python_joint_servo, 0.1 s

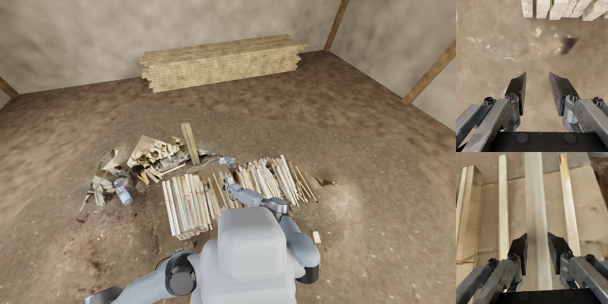R joints -14 85 -51 45 85 -20 26, 650 59 116, 55 23 -80, 24 -96 -11, 26. L joints 111 -22 -1 -115 -78 -10 -40, 144 369 111, 40 13 -91, 29 -96 0, 29. Camera -67 44 1472, 63 -2 -78, -7 -100 -3
right.servo_j([-0.241, 1.484, -0.894, 0.792, 1.476, -0.349, 0.445])
right.gripper.move(0.026)
left.servo_j([1.930, -0.392, -0.021, -2.003, -1.362, -0.174, -0.698])
left.gripper.move(0.029)

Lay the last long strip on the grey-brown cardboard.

right.servo_j([-0.236, 1.504, -0.922, 0.748, 1.483, -0.331, 0.423])
right.gripper.move(0.000)
left.gripper.move(0.030)
